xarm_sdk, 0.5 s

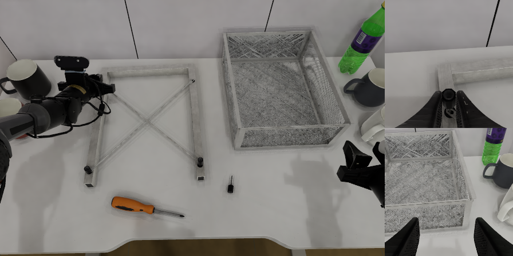R 250 -325 196, 91 -7 -40, -8 -100 -1, 48. L 558 262 71, 87 -8 -49, -9 -100 0, 12. Camera 20 4 643, 54 -1 -84, -3 -100 0
right.set_servo_cartesian([249.8, -325.2, 195.5, -178.9, -66.5, -5.7])
right.set_gripper_position(412)
left.set_servo_cartesian([558.3, 262.0, 70.9, -179.9, -60.6, -5.3])
left.set_gripper_position(105)

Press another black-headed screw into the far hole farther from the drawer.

right.set_servo_cartesian([249.8, -325.3, 195.6, -178.9, -66.5, -5.7])
right.set_gripper_position(417)
left.set_servo_cartesian([557.9, 261.9, 52.8, -180.2, -60.2, -4.6])
left.set_gripper_position(0)
